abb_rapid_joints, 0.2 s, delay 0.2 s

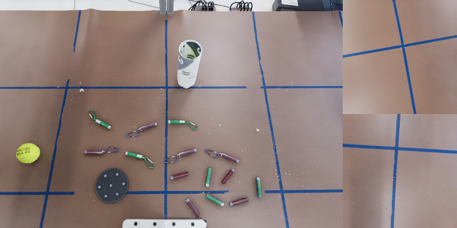R joints 89 -97 98 -89 132 -1, 446 -826 203, 0 -4 -100, 6 -100 4, 87. L joints -91 -82 -101 -94 -135 6, 460 817 247, 10 1 -100, -18 -98 -3, 87. Camera 186 -20 795, 35 -1 -94, -2 -100 1
T_ROB_R: MoveAbsJ [88.8,-96.9,98.3,-89.1,131.8,-0.6], vmax, fine, tool0;
T_ROB_R: g_MoveTo 87.0;
T_ROB_L: MoveAbsJ [-91.4,-82.0,-101.1,-94.0,-134.8,5.6], vmax, fine, tool0;
T_ROB_L: g_MoveTo 86.9;

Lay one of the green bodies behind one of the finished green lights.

T_ROB_R: MoveAbsJ [82.1,-97.4,100.9,-88.2,126.7,-6.9], vmax, fine, tool0;
T_ROB_L: g_MoveTo 87.6;
